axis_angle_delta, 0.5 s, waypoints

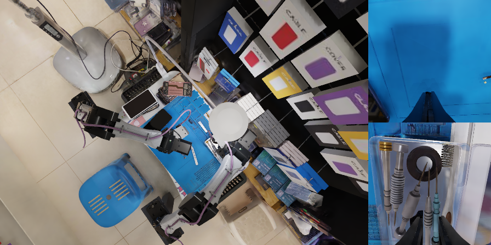R 429 -187 67, -1 9 -100, 100 9 0, 14. L 233 -14 36, -1 1 -100, 0 -100 -1, 0. Camera 306 -35 1195, 3 4 -100, 82 -58 0

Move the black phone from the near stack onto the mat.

right gripper: 1.3
left position: -0.1 3.3 1.0; rotation: -0.04 -0.01 1.00 4.3; gripper: 8.0
